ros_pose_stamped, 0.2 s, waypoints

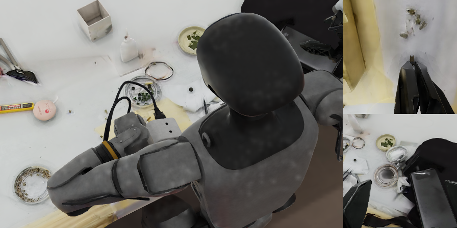R 162 -280 192, 74 32 -59, 35 -93 -6, 82. L 141 125 13, -2 -11 -99, -100 5 2, 3. Camera -257 262 1068, 40 -20 -89, -45 -89 0
right_pose: {position: {x: 0.1624, y: -0.2801, z: 0.1917}, orientation: {x: -0.880, y: -0.146, z: -0.439, w: 0.109}}
right_gripper: {position: 0.0818}
left_pose: {position: {x: 0.1409, y: 0.1250, z: 0.0125}, orientation: {x: 0.690, y: -0.722, z: 0.034, w: 0.047}}
left_gripper: {position: 0.0032}

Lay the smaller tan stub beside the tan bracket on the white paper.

right_pose: {position: {x: 0.1624, y: -0.2801, z: 0.1918}, orientation: {x: -0.880, y: -0.146, z: -0.439, w: 0.108}}
left_pose: {position: {x: 0.1409, y: 0.1250, z: 0.0125}, orientation: {x: 0.692, y: -0.719, z: 0.038, w: 0.048}}
left_gripper: {position: 0.0107}
